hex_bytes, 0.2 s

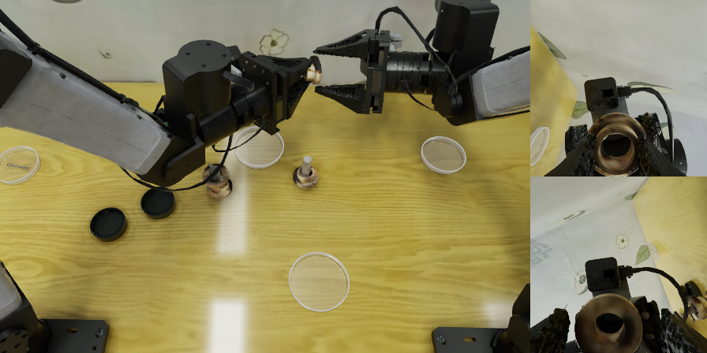R 84 416 450, -97 15 21, 5 92 -40, 57. L 53 411 440, 74 14 66, -2 -97 23, 28. Camera 564, 0 84 54, 100 0 0

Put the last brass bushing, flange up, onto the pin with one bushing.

7FF7E37FE8068007E1D148047FA80380A809808FEF
